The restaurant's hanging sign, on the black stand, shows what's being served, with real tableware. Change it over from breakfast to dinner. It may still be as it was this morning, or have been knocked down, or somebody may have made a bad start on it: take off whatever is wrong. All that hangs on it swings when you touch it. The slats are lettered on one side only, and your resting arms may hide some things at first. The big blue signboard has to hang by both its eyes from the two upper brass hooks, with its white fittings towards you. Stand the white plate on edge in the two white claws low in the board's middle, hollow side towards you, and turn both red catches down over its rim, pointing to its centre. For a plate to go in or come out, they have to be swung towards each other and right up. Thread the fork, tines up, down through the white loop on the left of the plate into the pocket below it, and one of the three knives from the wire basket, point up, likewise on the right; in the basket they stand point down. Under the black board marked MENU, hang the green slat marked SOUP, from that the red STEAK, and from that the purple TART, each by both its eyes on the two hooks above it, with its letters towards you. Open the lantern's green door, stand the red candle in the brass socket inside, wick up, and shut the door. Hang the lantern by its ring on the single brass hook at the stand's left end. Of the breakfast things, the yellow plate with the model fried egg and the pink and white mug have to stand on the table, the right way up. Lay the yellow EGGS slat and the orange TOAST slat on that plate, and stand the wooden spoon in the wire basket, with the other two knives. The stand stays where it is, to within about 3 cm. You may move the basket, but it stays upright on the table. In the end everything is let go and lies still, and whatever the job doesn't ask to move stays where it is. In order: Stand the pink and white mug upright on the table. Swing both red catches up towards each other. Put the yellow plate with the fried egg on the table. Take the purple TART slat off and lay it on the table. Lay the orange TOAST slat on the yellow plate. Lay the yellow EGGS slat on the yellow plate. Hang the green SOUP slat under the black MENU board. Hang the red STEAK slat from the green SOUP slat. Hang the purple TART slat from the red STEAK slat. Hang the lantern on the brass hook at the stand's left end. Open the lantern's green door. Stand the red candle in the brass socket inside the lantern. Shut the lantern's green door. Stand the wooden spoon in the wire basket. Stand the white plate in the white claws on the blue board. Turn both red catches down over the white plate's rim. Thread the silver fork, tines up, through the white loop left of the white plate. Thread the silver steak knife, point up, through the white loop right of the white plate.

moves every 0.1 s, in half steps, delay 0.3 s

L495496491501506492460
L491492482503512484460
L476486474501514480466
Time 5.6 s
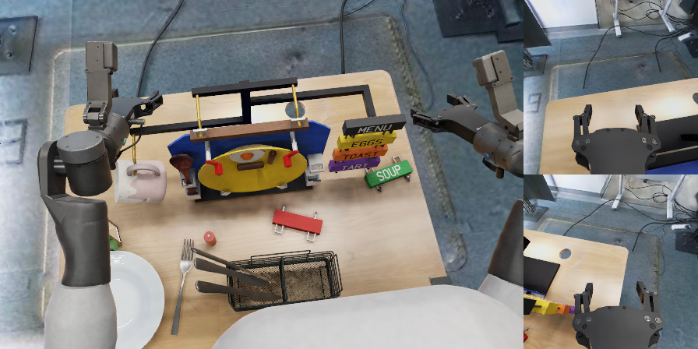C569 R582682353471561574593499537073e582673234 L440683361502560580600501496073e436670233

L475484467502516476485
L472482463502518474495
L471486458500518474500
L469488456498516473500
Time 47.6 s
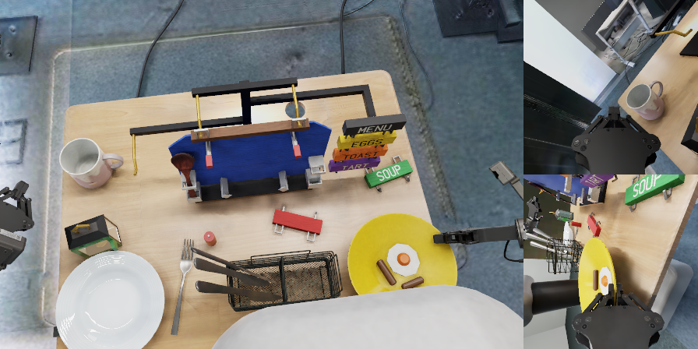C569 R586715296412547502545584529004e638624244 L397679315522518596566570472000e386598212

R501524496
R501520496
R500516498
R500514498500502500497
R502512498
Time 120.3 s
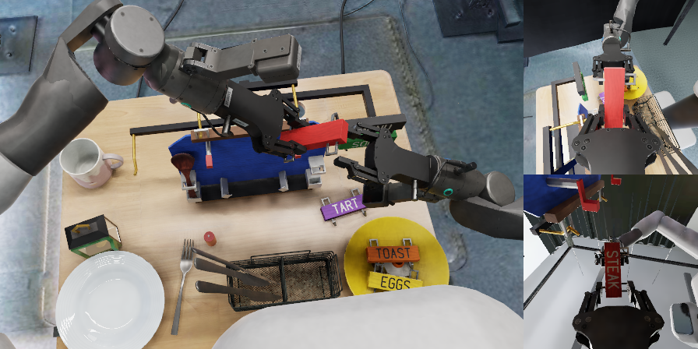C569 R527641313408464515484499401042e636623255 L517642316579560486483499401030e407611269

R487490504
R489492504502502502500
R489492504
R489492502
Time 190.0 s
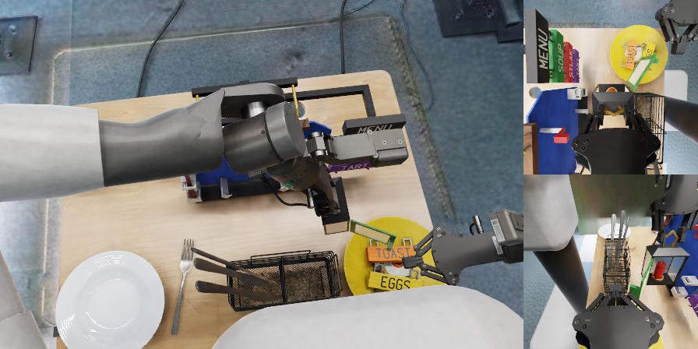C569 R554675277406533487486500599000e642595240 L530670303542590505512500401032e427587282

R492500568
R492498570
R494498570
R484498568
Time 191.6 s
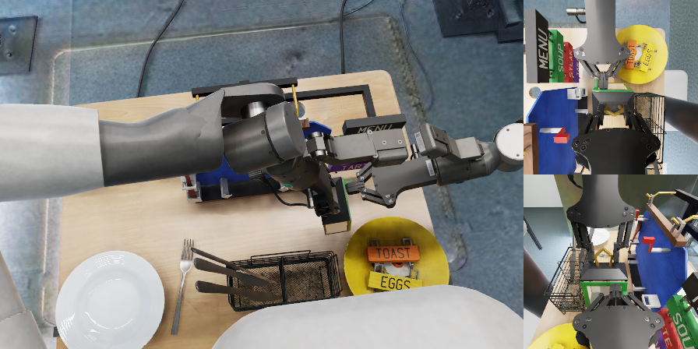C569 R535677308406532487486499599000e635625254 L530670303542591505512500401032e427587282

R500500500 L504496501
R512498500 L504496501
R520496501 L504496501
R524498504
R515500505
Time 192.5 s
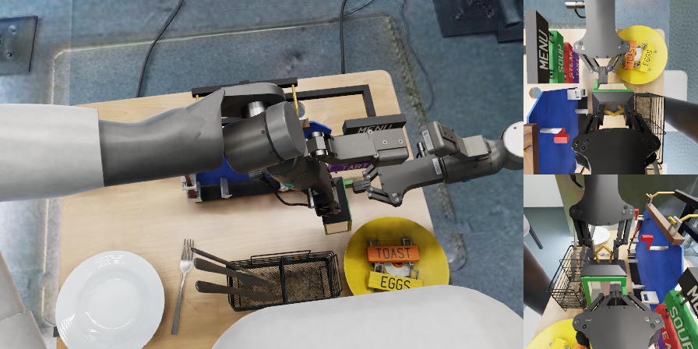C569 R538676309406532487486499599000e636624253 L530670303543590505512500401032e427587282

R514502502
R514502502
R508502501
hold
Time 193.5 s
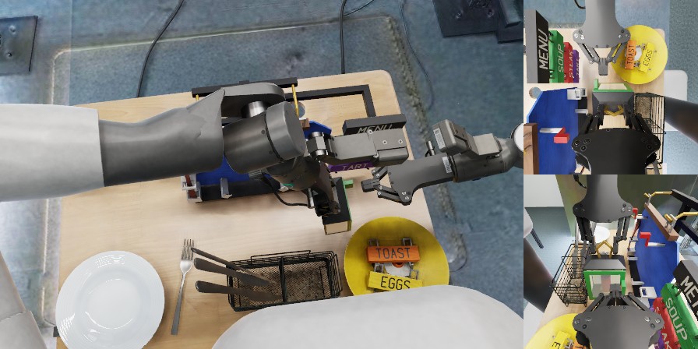C569 R542676309406532487486499599000e636623253 L530670303543590505510500401032e427586282

L436510497503532505490
L436508497505534505490
L433508499505534507490
L436508497503534507490
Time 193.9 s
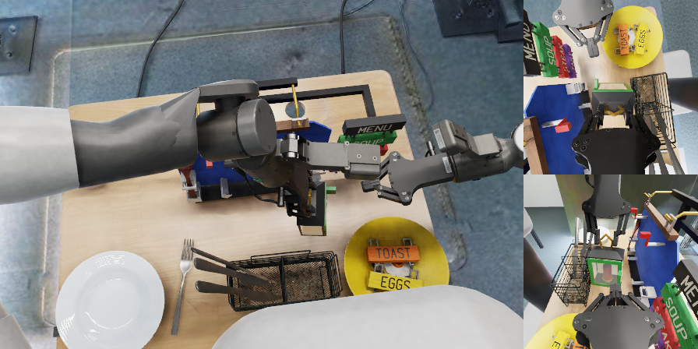C569 R542676309406532487486499599000e636623253 L518672302540591497486503401032e422582278

L435506499503534505490e473498481
L435506499503534505490e473504481
L440506498501532504490
L438506497503532505490
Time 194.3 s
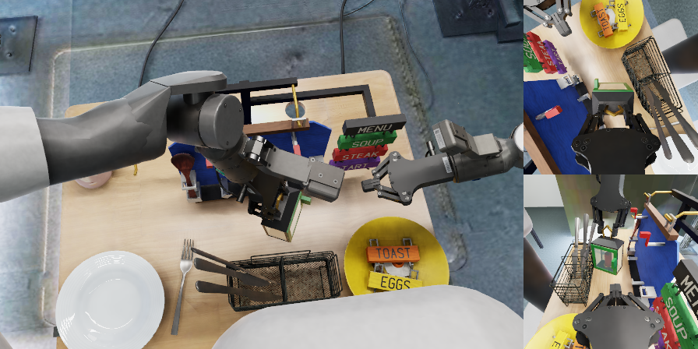C569 R542676309406532487486499599000e636623253 L505673301535593490460506409032e417578274

L437504501503534505490
L437504499503534505490
L435504503503534505490
L433504503503534505490
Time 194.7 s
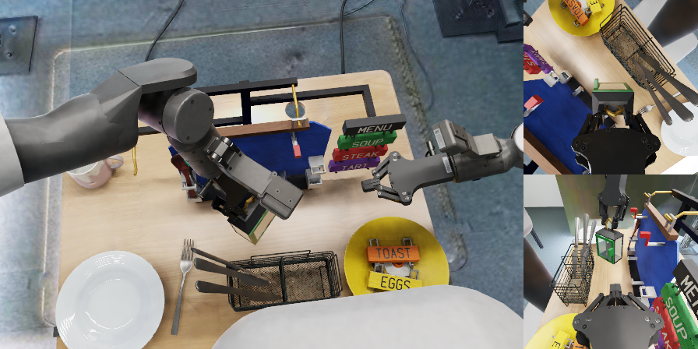C569 R542676309406532487486499599000e636623253 L494674300529594485440506420032e413578271

L430508504503534505490
L429510502501534504490
L428516504499530504490
L428520506499528504490
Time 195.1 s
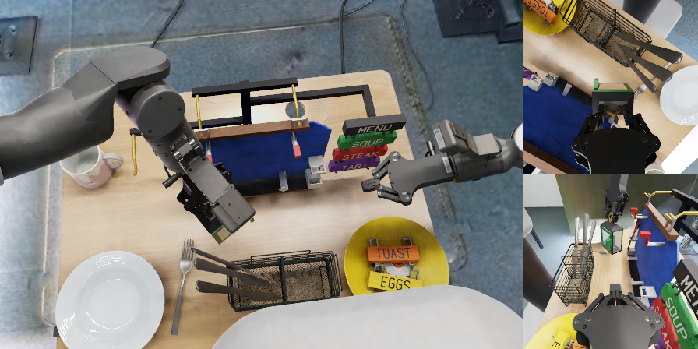C569 R542676309406532487486499599000e636623253 L481675300522596480420506440032e410578268

L445518503499520504490
L446520505497518504490
L438522508497524504490
L437524510499520504490
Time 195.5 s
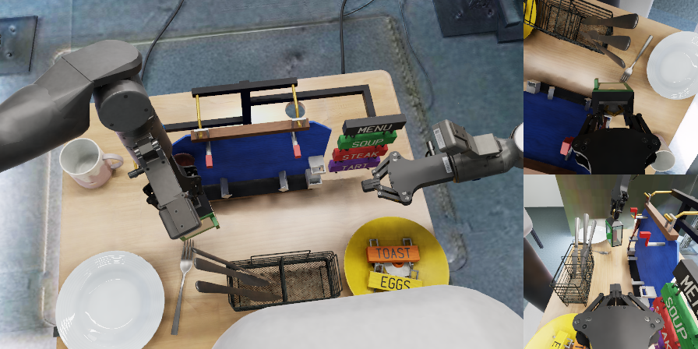C569 R542676309406532487486499599000e636623253 L467678301514596477409504460032e408580266

L443522513499520504490
L447520513497520504490e503506507
L451520512497516504490e503504505
L472512507500508502490
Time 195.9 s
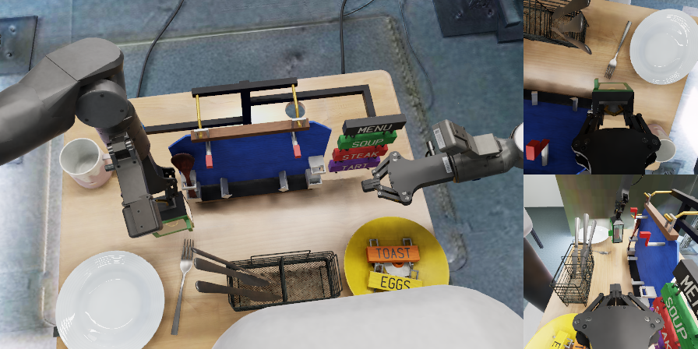C569 R542676309406532487486499599000e636623253 L454682304507596475403501478032e406582265

L482510511500504502490
L483510517
L482510519500504500490
L487508516
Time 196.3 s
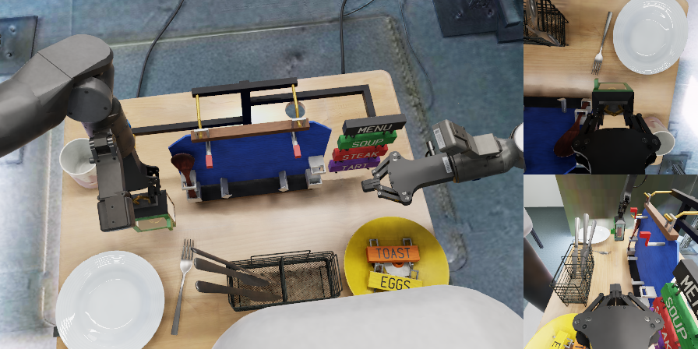C569 R542676309406532487486499599000e636623253 L447684306503596473401499485032e407583266

L494506513
L498504514
L500504514
L500504514
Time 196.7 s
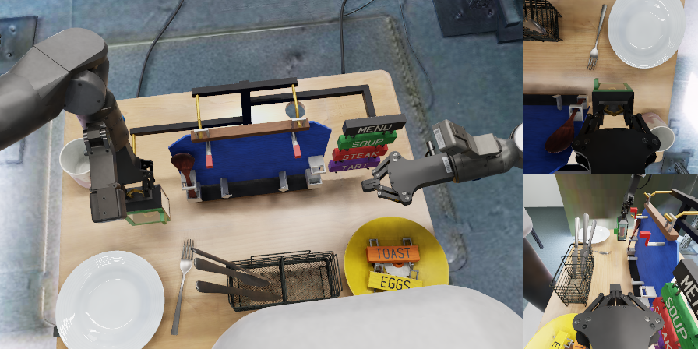C569 R542676309406532487486499599000e636623253 L445686310503596473401499487032e408584268

L500504512
L499504506
hold
hold
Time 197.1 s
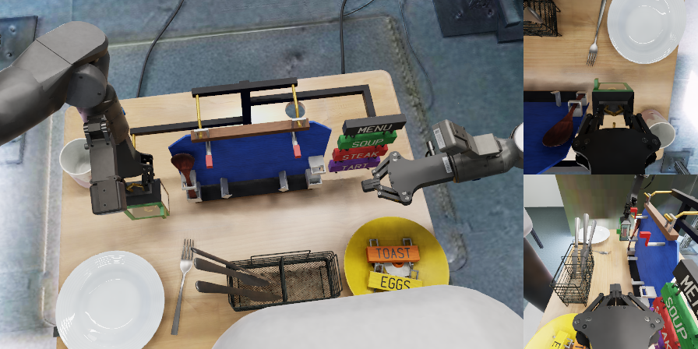C569 R542676309406532487486499599000e636623253 L444686313502596474401499487032e409585269

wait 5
L498500510
L497500520
L496502522
L497504520
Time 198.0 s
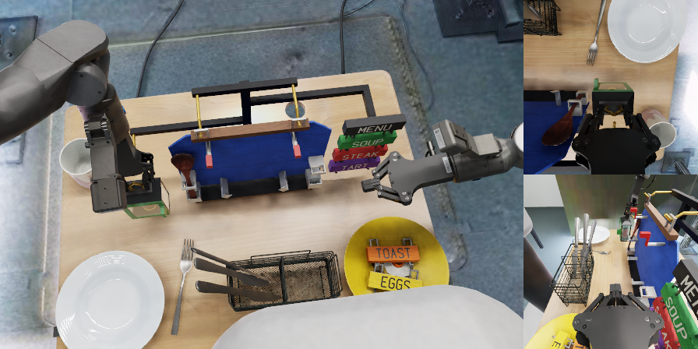C569 R542676309406532487486499599000e636623253 L444687314503596473401499487032e410586270

L499504516
L501506516
L502508514
L500510512
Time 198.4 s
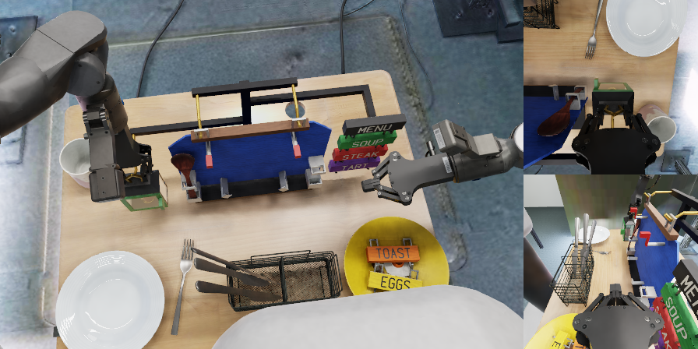C569 R542676309406532487486499599000e636623253 L443687317502596474401499487032e412587272

L499506508
L499506506
L501510506
L501512504
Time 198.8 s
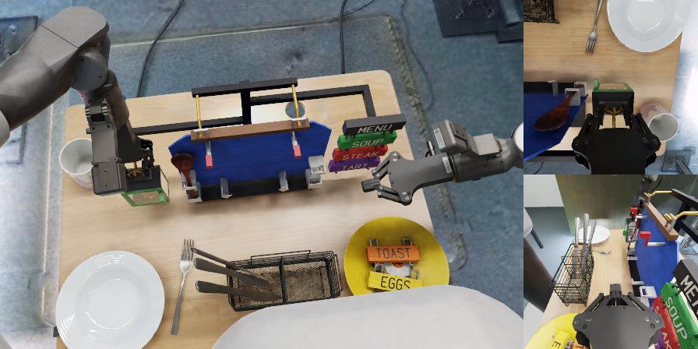C569 R542676309406532487486499599000e636623253 L443688320503596473401499487032e413588274

L502514502
L500508502
hold
hold
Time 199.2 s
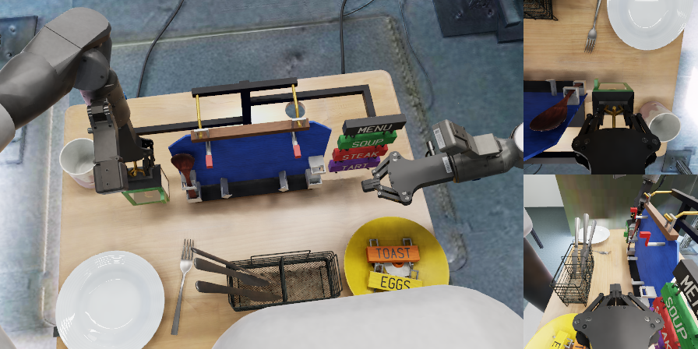C569 R542676309406532487486499599000e636623253 L443690321503596474401499487032e414590275

hold
L502502498500502500514
L500500498500502500514
L500500498500500500512
hold
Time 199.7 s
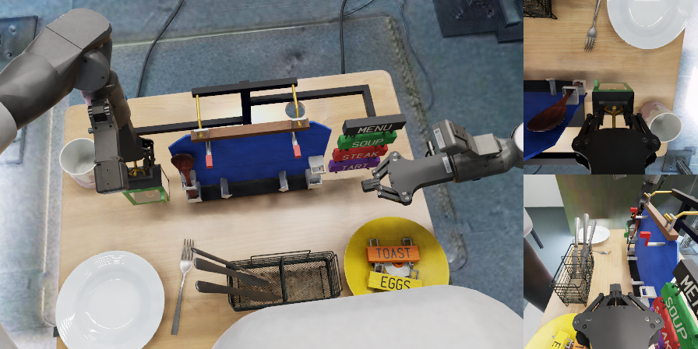C569 R542676309406532487486499599000e636623253 L443691322503596474401499487033e414590275

hold
hold
hold
hold
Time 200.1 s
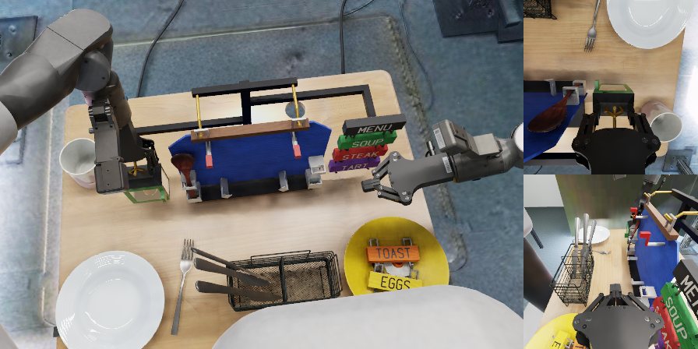C569 R542676309406532487486499599000e636623253 L443691321503596474401499487045e414590275

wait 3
L499484504
L501466508
L500452514
L497448516
L501452504509498493512
L508458491517496487512
L520466477520496479508
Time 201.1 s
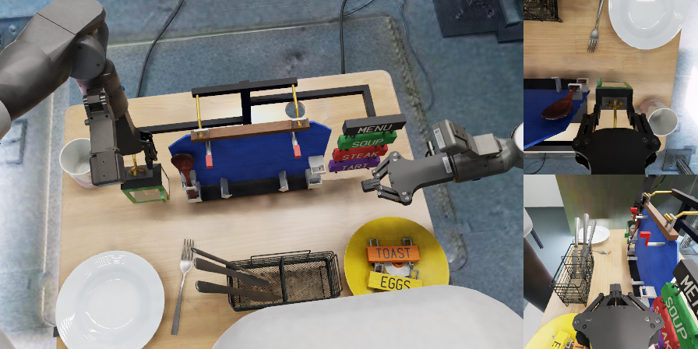C569 R542676309406532487486499599000e636623253 L443684323503596473401500487045e414587274

L531472473524496476500
L541480477526494476500
L550484482526494478500
L534490490514498488500
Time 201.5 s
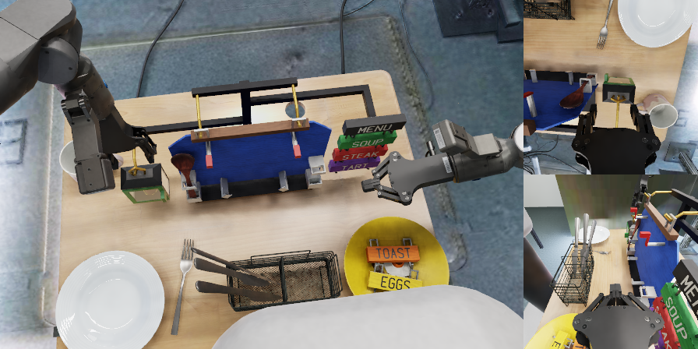C569 R542676309406532487486499599000e636623253 L446676321514598486402512485057e406583265

L529496497512498490500
L532498505518496491500
L531502499516496491500
L526502500512496492500
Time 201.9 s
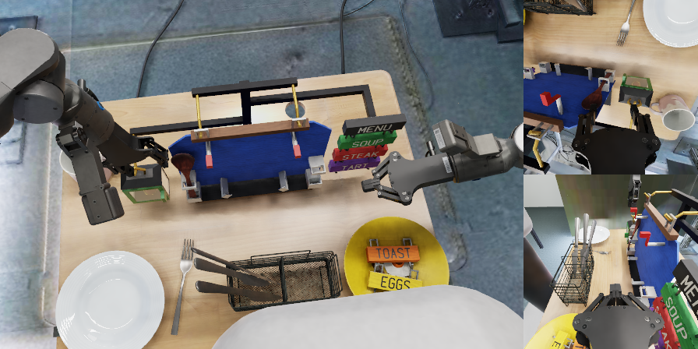C569 R542676309406532487486499599000e636623253 L453674318526597501405526484057e396586253

L518504503509496493500
L515504505507498495500
L515504505507498495500
L510502502
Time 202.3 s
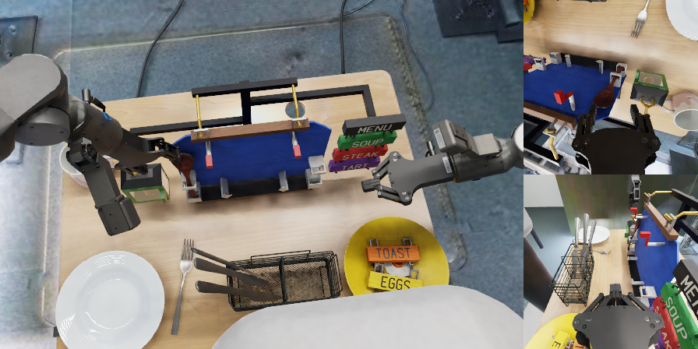C569 R542676309406532487486499599000e636623253 L458674319531594513407533484057e393589249

L508502501504498499500
L511502506507498497500
L511502504505498497500
L504502501
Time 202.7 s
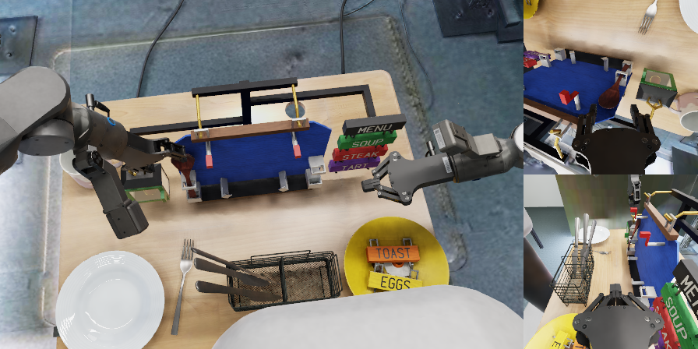C569 R542676309406532487486499599000e636623253 L461674321533593518408536484057e393590248

hold
hold
hold
L506512503
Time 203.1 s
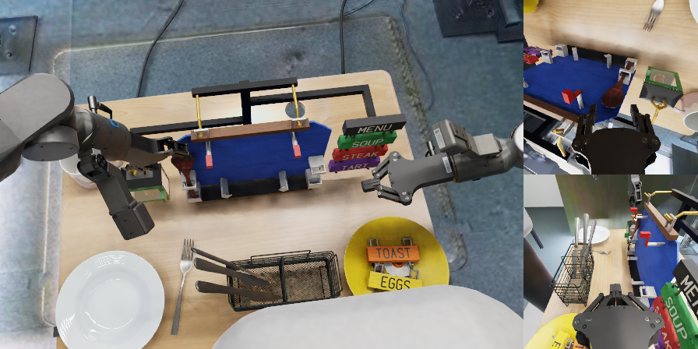C569 R542676309406532487486499599000e636623253 L462674321534592521409538484057e392591248

L509524506502502500500
L511530506
L510530504502502500500
L506520503
L504516501
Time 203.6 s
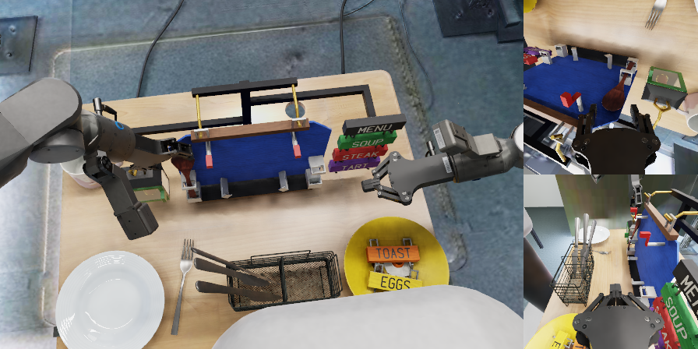C569 R542676309406532487486499599000e636623253 L464678322535591522409538485057e393592249

L506516503
L504518503
L502514502
L502514502
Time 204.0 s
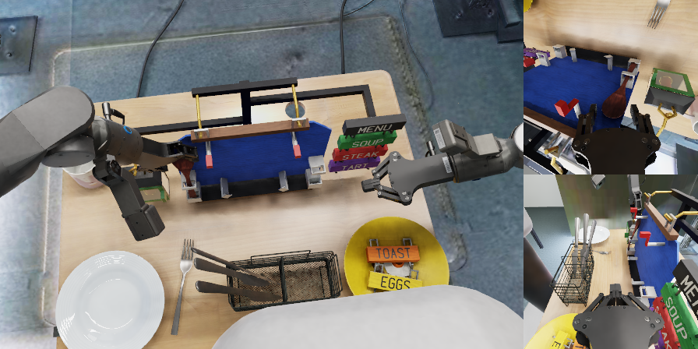C569 R542676309406532487486499599000e636623253 L465681323535591522409538486057e394593251

L504516503502500500500
L504516503
L504512499
L502506498500502500494
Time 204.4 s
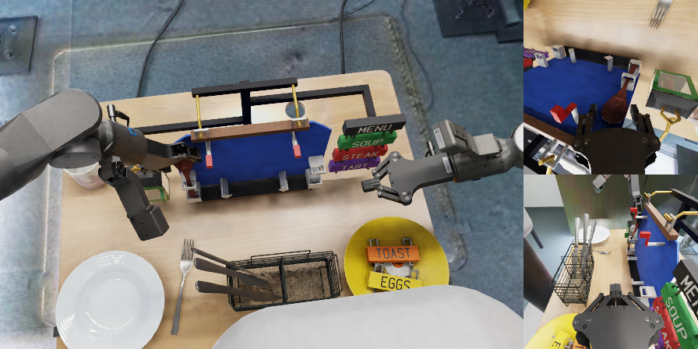C569 R542676309406532487486499599000e636623253 L466683324535591523409538486057e394593252

L498504500500500500494
L498504500500500500488
L498504500500500500488
L498504500498500502488
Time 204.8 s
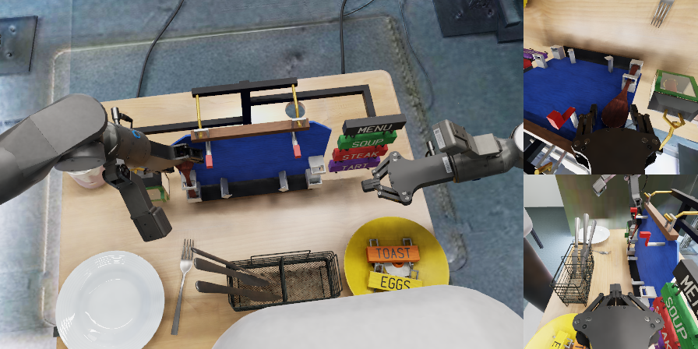C569 R542676309406532487486499599000e636623253 L467685324535591523409539487052e395594253

L498502500498500502488
L498502500500500500494
L496502499500500500494
L496502499500500500494
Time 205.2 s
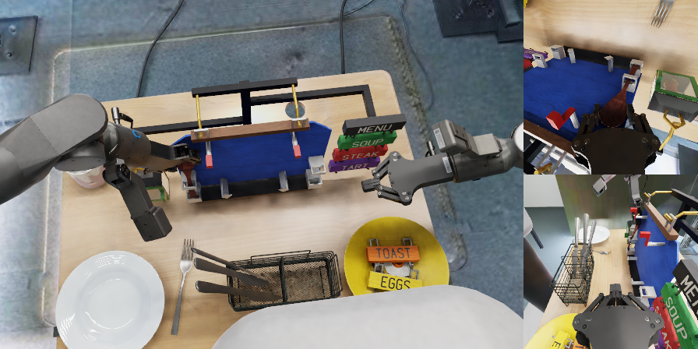C569 R542676309406532487486499599000e636623253 L467685324535591523409539487045e395594253

L498502500500500502504
hold
L498504498
L498502500
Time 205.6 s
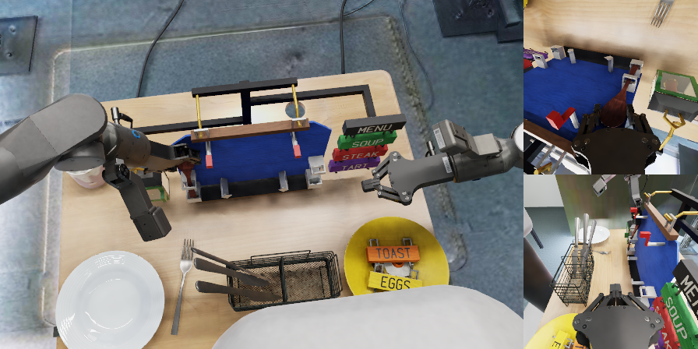C569 R542676309406532487486499599000e636623253 L467685324535591523409539488044e395594253

L498502500
L498502498
L498502498
L496502499
L496502499
L498502500
hold
L498502500
L498502500
L496502499
L496502499
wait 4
L497492493504498499500
L498482489511500498500
L500474488514500498500
L502470488517500497500
L504466490513502498500
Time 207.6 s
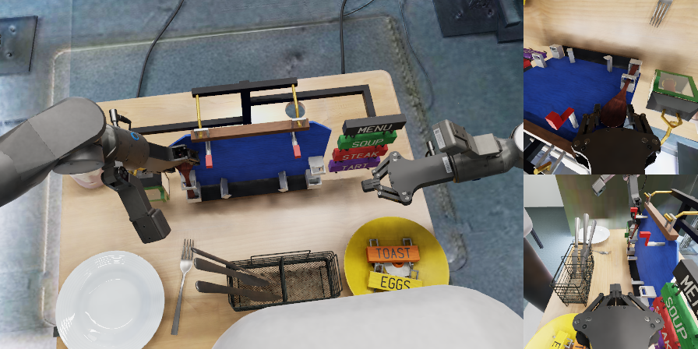C569 R542676309406532487486499599000e636623253 L466684323535590526408539489044e393594250

L503460492509500497500
L506452499507500497500
L506448503
L505444505
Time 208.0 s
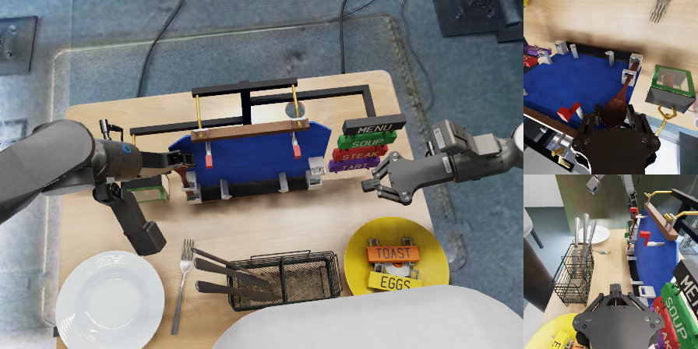C569 R542676309406532487486499599000e636623253 L465679321535588533409540491044e390594244

L505444505
L505446505
L504446503
L508452487
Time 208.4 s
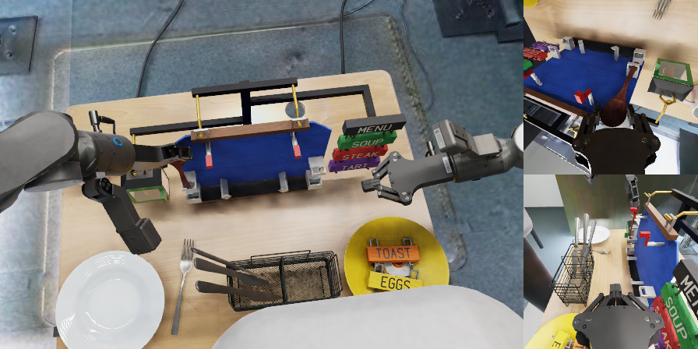C569 R542676309406532487486499599000e636623253 L465668320536587534409541491044e389592240

L513460474502504500500
L533470463500512500500
L550476458500520502500e501502506
L562482460499526504500e508496526
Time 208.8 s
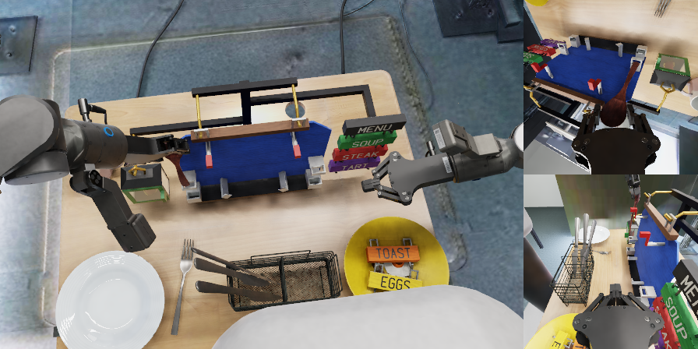C569 R542676309406532487486499599000e636623253 L466661318535587534409540492044e389591239

L571486466498528502500
L562488472498524502500
L560488472500524502500
L566486469500528502500
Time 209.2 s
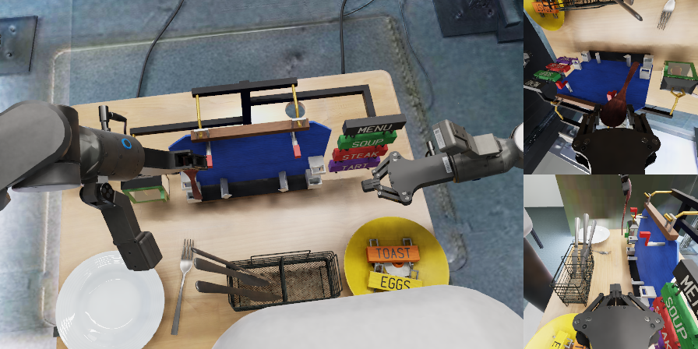C569 R542676309406532487486499599000e636623253 L477657310538589526408538506044e391589242

L564486468500526502500
L564486470500526502500
L568488469498528502500
L566488471498526502500
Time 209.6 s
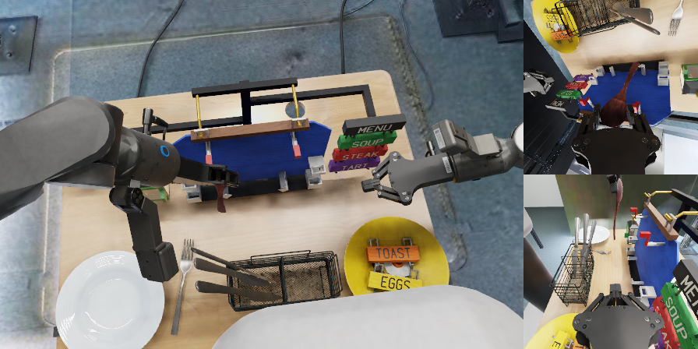C569 R542676309406532487486499599000e636623253 L487656304540590519409537519044e394586249

L564486470500526502500
L567486467500526502500e542492550
L569486467500526502500e546494551
L569490465498526502500
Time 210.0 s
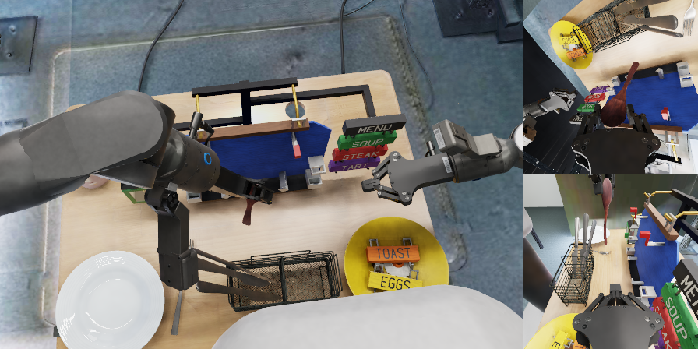C569 R542676309406532487486499599000e636623253 L501654297540591509414535537044e403581260

L569490465500526502500
L569490463500526500500
L545492475498516500500
L543494475498514500500
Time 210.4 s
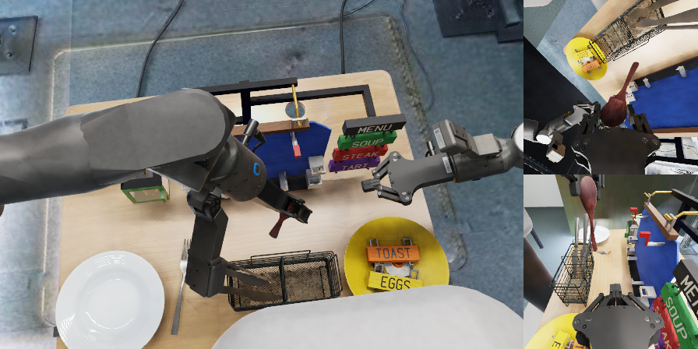C569 R542676309406532487486499599000e636623253 L512652291539592502420533550044e411579268

L556494469500520500500
L563494462498524502500
L541494477498514500500
L534496481500510500500
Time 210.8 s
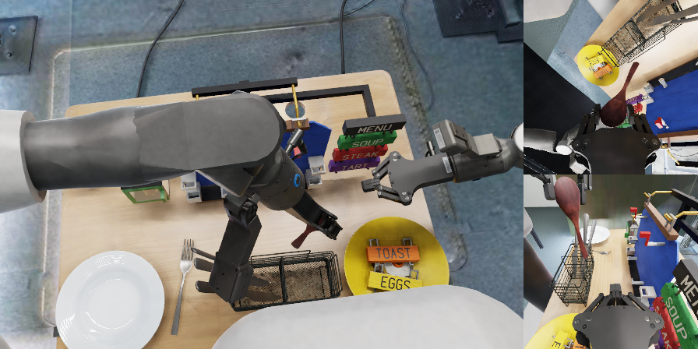C569 R542676309406532487486499599000e636623253 L524652285538593495428532562044e421577275

L536496480500512500500
L536496478500512500500e531508518
L529496483498508498500e524510514
L523496484498508498500
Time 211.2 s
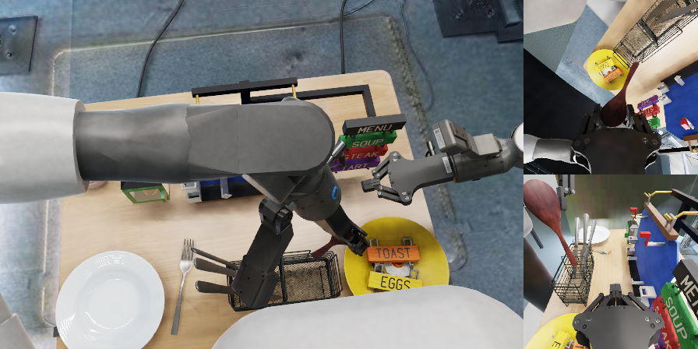C569 R542676309406532487486499599000e636623253 L530651281536593491433532568044e429576279

L518496487500506500500
L518496489500506500500
L518496489
L518496489500504498500
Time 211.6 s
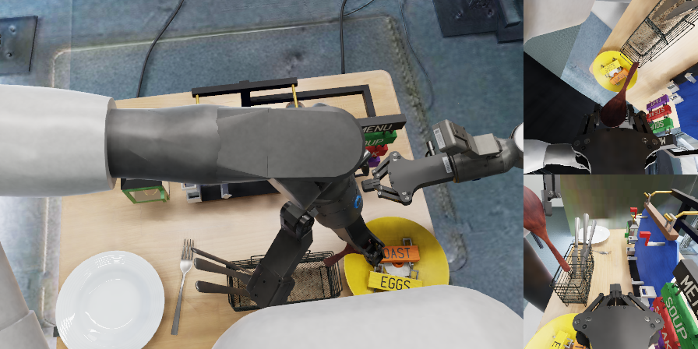C569 R542676309406532487486499599000e636623253 L535652278535593489438532571044e434576282

L516496489498506498500
L514494492
L509496495
L505496497
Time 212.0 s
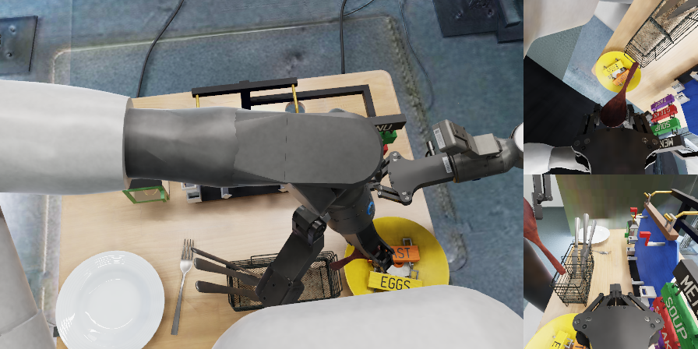C569 R542676309406532487486499599000e636623253 L538651276534593488440532573044e437576283

L505496497
L505496497
L505496497
L505496497
L505496497
L503498496
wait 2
